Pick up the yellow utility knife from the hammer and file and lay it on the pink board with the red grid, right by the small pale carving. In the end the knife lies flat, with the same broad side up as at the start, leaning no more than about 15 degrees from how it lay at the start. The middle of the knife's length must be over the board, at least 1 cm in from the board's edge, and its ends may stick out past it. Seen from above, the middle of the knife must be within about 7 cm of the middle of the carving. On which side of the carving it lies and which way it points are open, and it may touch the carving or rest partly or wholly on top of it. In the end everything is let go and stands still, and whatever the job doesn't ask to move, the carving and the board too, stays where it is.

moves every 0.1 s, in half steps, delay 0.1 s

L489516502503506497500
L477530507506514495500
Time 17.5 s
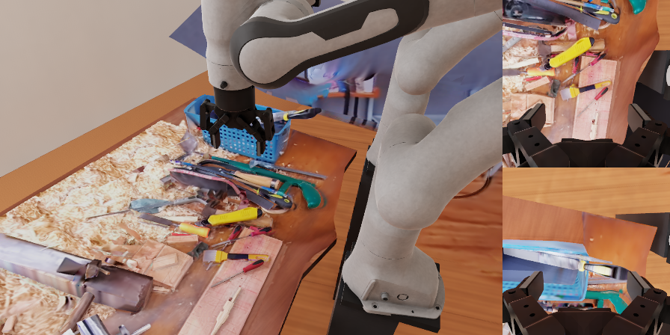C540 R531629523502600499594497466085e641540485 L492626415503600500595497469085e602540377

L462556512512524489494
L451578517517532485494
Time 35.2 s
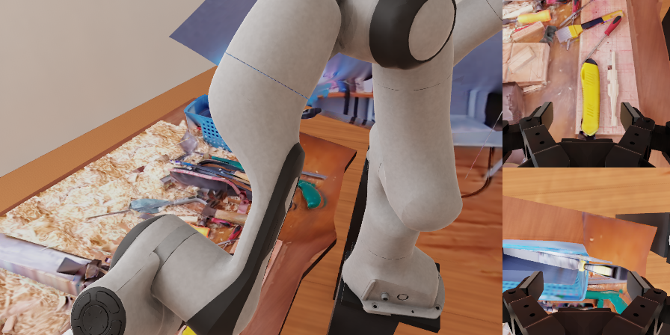C540 R531629523502600499594497466085e641540485 L469671355515583554591510459070e533541377

L497504497
L497504497
L497504497
L497504497
L497504497
L497504497
L497504497
L497504497
L497504497
L497504497
L497504497
L497504497
L497502497
hold
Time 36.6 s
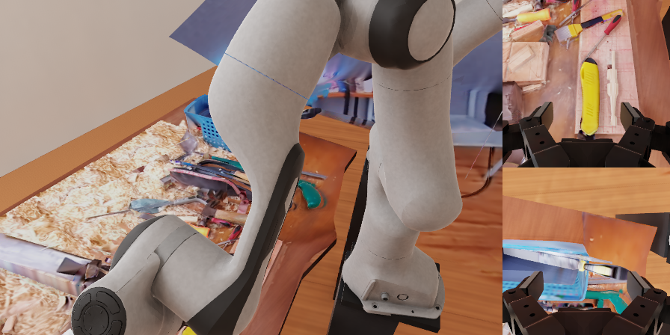C540 R531629523502600499594497466085e641540485 L469671355515583553591509459070e533542377

hold
hold
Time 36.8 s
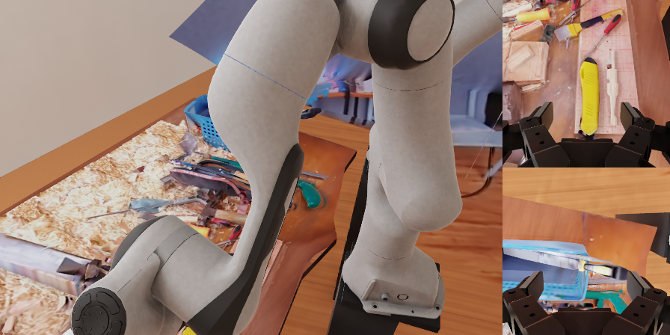C540 R531629523502600499594497466085e641540485 L469671354515583553591509459070e533542377

hold
hold
hold
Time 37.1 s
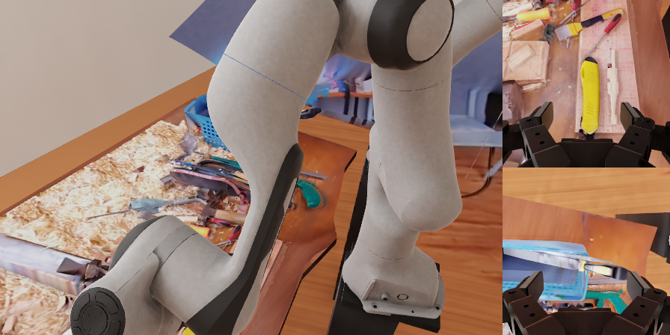C540 R531629523502600499594497466085e641540485 L469671354515583553591509459070e532542377

hold
hold
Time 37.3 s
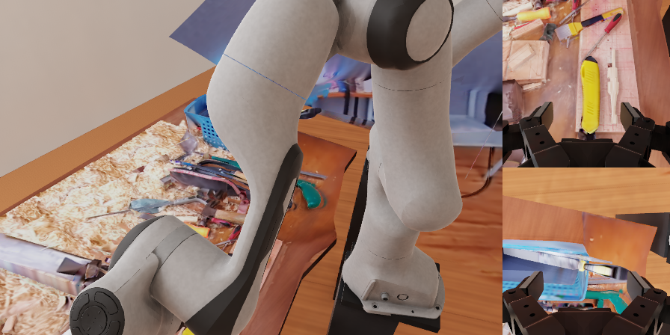C540 R531629523502600499594497466085e641540485 L469671354515584553591509459070e532542377

done
